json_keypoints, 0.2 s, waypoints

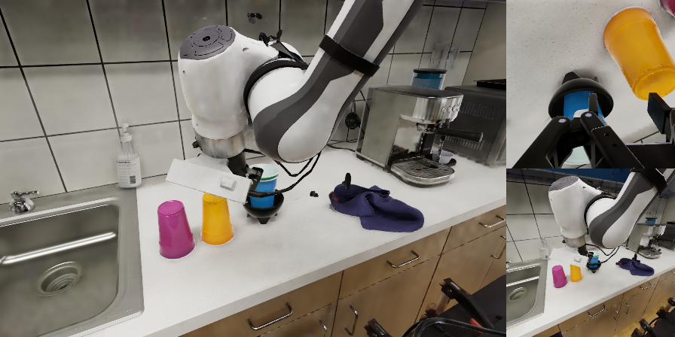R 530 201 155, 43 -21 -88, 65 75 14, 52. Camera 46 371 451, 82 -38 -43, -42 -91 -1
{"arm": {"points": [478.7, 226.5, 260.7, 507.0, 174.4, 150.3, 553.6, 228.3, 160.3]}}

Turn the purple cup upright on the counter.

{"arm": {"points": [449.4, 259.9, 253.9, 494.1, 186.4, 154.6, 551.3, 274.7, 172.3]}}
